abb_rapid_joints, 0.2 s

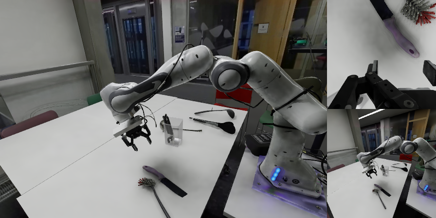R joints 28 48 -2 -67 2 91 70, 574 288 156, -38 -18 -91, 62 68 -39, 72. Camera 90 750 657, 54 -73 -41, -81 -58 -5
MoveAbsJ [28.1,47.6,-2.5,-67.2,2.5,90.7,70.3], vmax, fine, tool0;
g_MoveTo 72.3;

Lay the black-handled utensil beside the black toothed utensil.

MoveAbsJ [32.7,47.9,-7.2,-65.5,-4.4,90.5,79.2], vmax, fine, tool0;
g_MoveTo 72.1;
